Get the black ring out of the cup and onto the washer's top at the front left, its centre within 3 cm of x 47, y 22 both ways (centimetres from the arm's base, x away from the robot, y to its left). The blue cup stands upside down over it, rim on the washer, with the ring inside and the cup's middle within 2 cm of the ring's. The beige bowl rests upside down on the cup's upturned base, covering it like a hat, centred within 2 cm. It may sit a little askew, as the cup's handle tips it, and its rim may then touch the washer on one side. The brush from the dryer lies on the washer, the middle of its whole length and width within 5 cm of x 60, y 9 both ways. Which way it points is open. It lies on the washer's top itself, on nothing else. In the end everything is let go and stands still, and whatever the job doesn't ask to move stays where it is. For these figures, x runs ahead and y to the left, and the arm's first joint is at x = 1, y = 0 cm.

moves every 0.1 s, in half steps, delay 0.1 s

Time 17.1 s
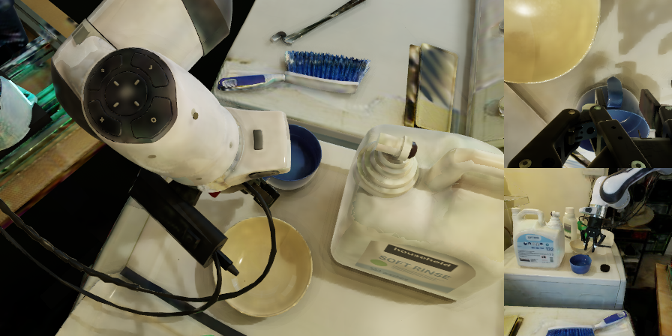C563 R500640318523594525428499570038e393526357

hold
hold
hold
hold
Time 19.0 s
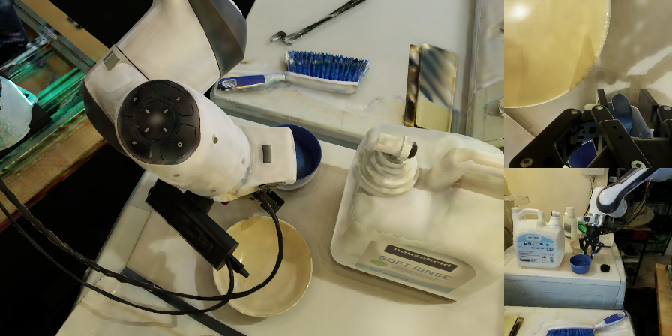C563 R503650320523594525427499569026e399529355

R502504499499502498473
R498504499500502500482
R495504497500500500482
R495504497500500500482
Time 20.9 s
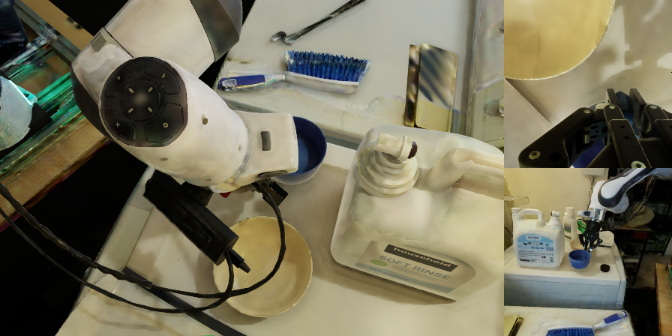C563 R504643319526593524428502569017e396527356

R491478505502500506490
R494478502
R498480501
R499488498
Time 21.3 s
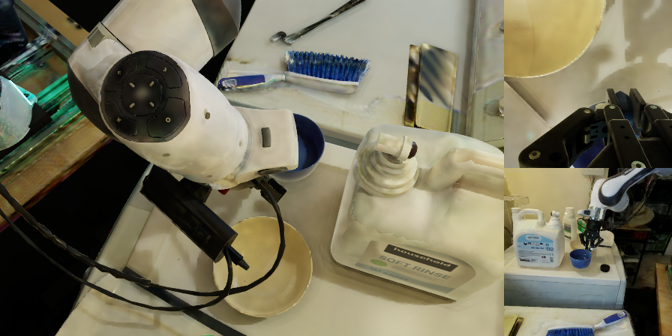C563 R503641320524594525428500569017e395526357

R499496498
hold
R500506500
R502506501
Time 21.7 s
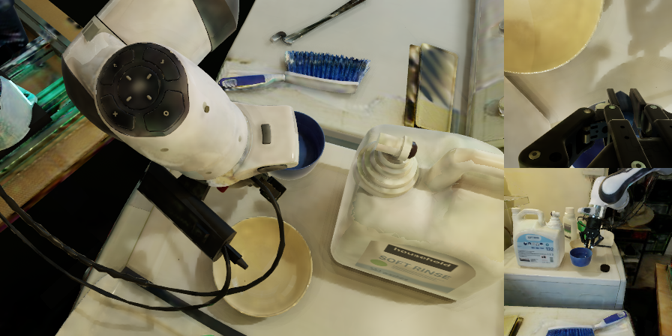C563 R503640320524594525428500569017e394526357

R502506501
R502506501
R502506501
R502506501
R502504501
R502504501
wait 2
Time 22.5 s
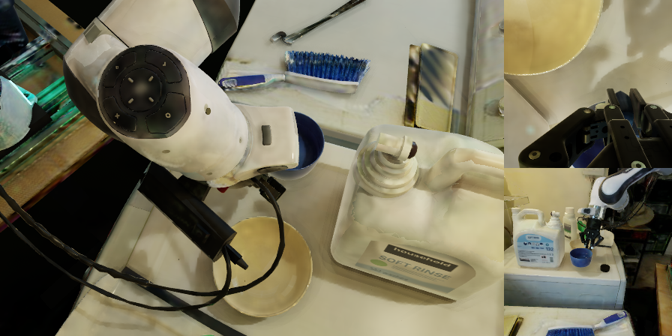C563 R503641320524594525428499569017e394526357

hold
R503498497
R503498497
R503498497
R500484500489494505490
R497470503478490509490
R489436512454478520490
R482404522436470530490
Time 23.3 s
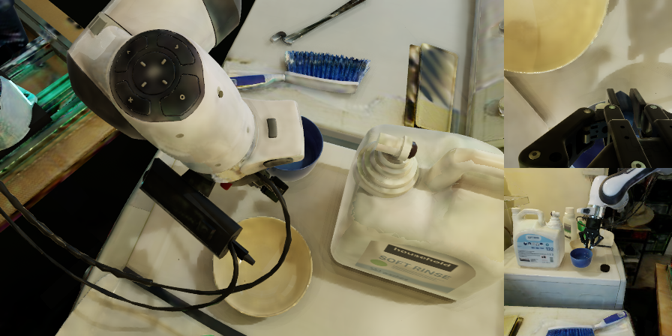C563 R503639319518597517424503565017e393525359

R474380531419464535490
R467368537410460535490
R462378534404460535490
R459394529401460532490
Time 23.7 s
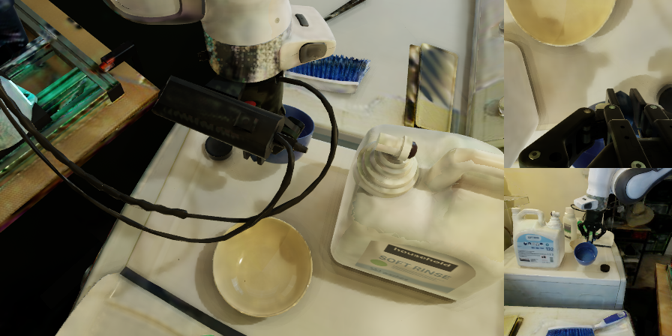C563 R501622323501596473410512542017e389523366

R459420525398460528490
R459442523397460526490
R455470524396460523490
R453484524395460519490
